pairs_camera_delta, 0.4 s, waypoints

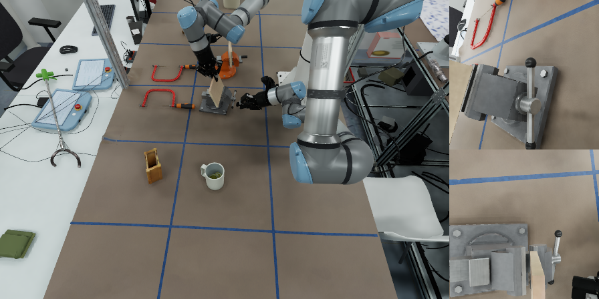R -45 -331 1202, 33 60 73, 93 -5 -37, 10. L 78 -218 1267, -77 11 63, 62 32 71, 29. Camera 998, 0 -57 -82

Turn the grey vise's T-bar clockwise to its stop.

R: position x=-5 y=+2 z=+8 rotation rx=+0.2 ry=+0.1 rz=-0.1 grip=-9 | L: position x=-32 y=+5 z=+25 rotation rx=-0.3 ry=+0.0 rz=+0.0 grip=-1
